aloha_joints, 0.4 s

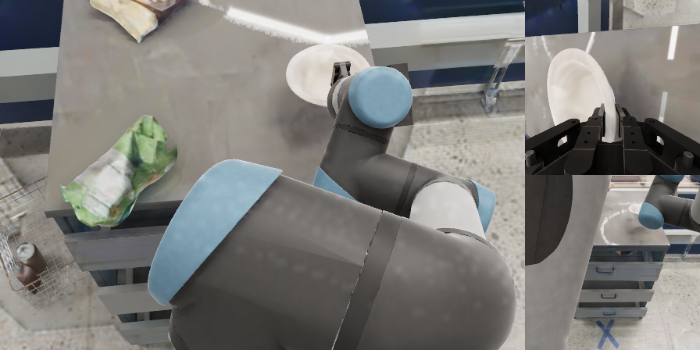R joints -210 -53 100 -169 -73 64, 734 -192 83, 58 0 -81, -81 -1 -58, 11. Camera 118 16 929, 50 -7 -86, -13 -99 0
[-3.673, -0.921, 1.751, -2.950, -1.274, 1.114, 0.13]

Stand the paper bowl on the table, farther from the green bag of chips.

[-3.723, -0.845, 1.720, -2.972, -1.249, 1.069, 0.13]
